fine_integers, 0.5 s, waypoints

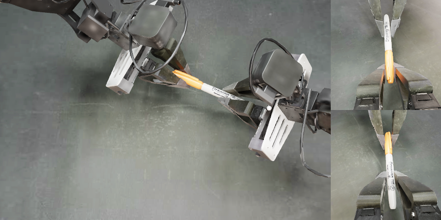R 85 -107 66, 35 74 -58, 91 -42 1, 11. L 117 -37 61, -35 -77 -54, -91 40 2, 11. Camera -126 -11 708, 28 0 -96, 2 -100 1
8467,-10728,6568,-20436,-13168,-10589,1102,11714,-3717,6118,12147,-18468,6486,1142

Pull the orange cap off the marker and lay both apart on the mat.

7136,-13616,6350,-20394,-13116,-10685,0,13130,-483,5463,12143,-18599,6471,0
